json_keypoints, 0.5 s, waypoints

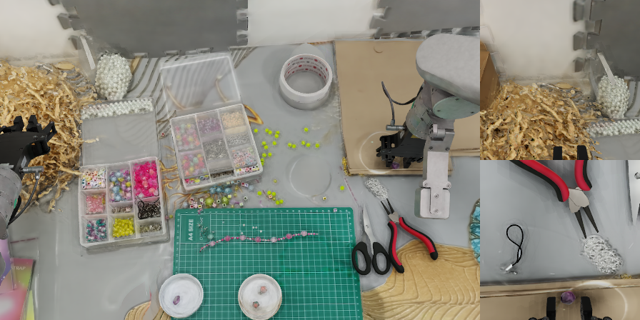R 452 -231 32, 0 0 -100, 15 99 0, 23. L 506 353 162, 87 -1 -50, -1 -100 -1, 13. Camera 114 73 859, 40 -4 -92, -10 -100 0
{"right": {"points": [451.4, -231.4, 152.1, 448.6, -252.1, 32.0, 455.0, -209.7, 32.2]}, "left": {"points": [402.1, 353.4, 222.3, 505.9, 336.0, 162.3, 506.3, 369.2, 162.5]}}

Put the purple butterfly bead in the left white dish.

{"right": {"points": [451.4, -231.4, 137.4, 448.3, -252.8, 17.4, 454.9, -209.4, 17.5]}, "left": {"points": [402.1, 353.5, 222.3, 505.9, 335.7, 162.3, 506.3, 369.6, 162.5]}}
